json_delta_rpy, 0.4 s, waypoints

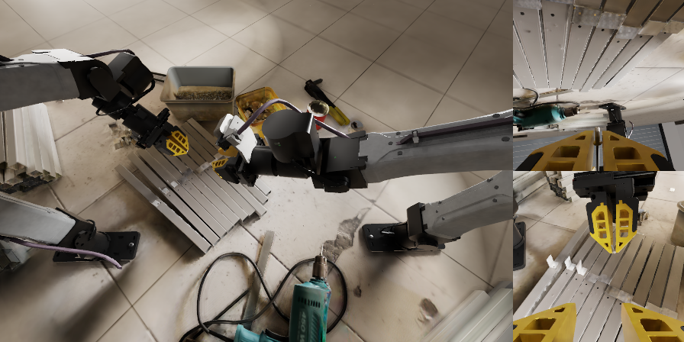R 147 64 186, 31 87 -38, 94 -33 -1, 29. L 206 169 138, -24 -66 -72, 88 -46 13, 4. Camera -82 -4 559, 47 -2 -88, -3 -100 1

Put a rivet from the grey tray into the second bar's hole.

{"right": {"position": {"x": -3.2, "y": 55.4, "z": -8.9}, "rotation": {"roll": 1.6, "pitch": -1.0, "yaw": 3.7}}, "left": {"position": {"x": -43.5, "y": 1.9, "z": 5.0}, "rotation": {"roll": -5.4, "pitch": 10.6, "yaw": 8.9}, "grip": 0.00}}
